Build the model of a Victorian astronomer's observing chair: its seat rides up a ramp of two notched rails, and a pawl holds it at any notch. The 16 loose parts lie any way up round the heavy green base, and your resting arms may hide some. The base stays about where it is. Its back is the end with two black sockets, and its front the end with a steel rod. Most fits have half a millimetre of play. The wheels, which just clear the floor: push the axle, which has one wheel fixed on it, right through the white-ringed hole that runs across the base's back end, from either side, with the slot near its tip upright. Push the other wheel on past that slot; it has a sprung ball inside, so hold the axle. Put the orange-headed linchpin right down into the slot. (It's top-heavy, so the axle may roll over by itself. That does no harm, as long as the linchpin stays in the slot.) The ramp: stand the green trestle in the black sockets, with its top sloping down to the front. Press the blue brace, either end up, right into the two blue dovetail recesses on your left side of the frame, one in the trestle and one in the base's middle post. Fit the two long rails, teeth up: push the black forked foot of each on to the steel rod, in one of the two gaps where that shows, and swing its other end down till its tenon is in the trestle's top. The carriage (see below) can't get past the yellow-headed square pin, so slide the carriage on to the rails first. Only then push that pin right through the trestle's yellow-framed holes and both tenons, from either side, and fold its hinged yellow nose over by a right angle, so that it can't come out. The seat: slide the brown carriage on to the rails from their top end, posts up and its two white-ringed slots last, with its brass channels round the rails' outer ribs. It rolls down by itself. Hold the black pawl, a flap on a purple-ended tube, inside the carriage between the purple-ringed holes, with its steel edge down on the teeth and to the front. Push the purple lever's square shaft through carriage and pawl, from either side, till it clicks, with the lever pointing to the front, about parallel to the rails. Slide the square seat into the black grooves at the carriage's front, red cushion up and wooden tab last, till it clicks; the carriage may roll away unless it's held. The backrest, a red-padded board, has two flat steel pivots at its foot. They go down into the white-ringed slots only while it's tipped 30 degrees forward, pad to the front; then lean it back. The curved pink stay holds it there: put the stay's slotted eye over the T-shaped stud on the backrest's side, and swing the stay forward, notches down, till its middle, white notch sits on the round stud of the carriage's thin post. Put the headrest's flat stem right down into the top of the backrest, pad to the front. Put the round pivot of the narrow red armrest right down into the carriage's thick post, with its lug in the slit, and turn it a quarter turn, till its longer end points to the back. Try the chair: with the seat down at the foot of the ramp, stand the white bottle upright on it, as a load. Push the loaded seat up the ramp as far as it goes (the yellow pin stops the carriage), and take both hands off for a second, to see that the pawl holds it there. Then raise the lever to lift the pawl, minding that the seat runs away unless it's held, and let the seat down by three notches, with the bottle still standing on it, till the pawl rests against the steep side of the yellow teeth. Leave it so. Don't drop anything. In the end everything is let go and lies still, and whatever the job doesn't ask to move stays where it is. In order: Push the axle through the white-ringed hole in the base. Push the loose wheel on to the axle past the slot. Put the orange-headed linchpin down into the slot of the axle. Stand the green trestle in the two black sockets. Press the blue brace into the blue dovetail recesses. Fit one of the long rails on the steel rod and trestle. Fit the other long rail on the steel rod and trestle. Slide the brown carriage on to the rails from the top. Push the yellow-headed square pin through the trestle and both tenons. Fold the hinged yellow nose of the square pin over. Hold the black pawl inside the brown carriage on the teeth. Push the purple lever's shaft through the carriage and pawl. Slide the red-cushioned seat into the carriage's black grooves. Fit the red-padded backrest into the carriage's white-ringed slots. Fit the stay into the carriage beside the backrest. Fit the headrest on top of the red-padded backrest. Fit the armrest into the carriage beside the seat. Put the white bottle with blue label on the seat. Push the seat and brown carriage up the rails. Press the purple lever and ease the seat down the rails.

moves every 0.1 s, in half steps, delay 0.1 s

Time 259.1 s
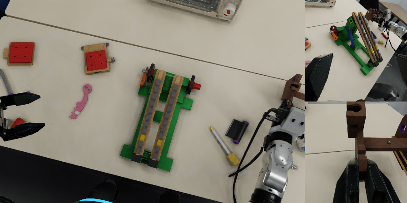C575 R586686303535527590593500464007e550668221 L440648285593525528537454419081e403654235

R504488501
R504488501
R504488501
R504488499
R504488501
R487478507507494503494 L506514501499504496500
R472470512512486506494 L514526499501506494500
R459464517516480507494 L518536500503510493500
R458464516516480507494 L520538500503510495500
R443466513516474509494 L530550497504512491465
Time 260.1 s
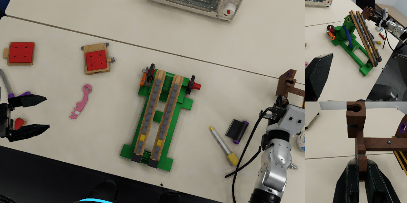C575 R580682305525523594596505473007e550668220 L443653285595520524531453418081e404658234

R427466512517466511494 L539560493503516487465
R442472507514474509494 L533548493504514491479
R439470503514474509494 L539544489506514490500
R431468501514470509494 L549546483508516488500e516532490
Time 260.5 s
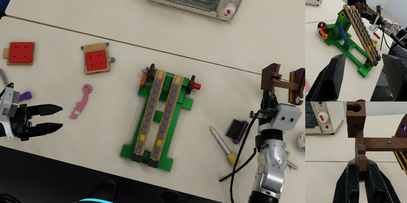C575 R569679307508517598599512490007e550668219 L448662283598512518521452415046e407665233

R441470501512474508494 L544538484506514488500e512524491
R440468497512472510494 L547530479508516488500
R432468491514468509494 L554526476508518482500
R442472490512474508494 L546522477507516486500
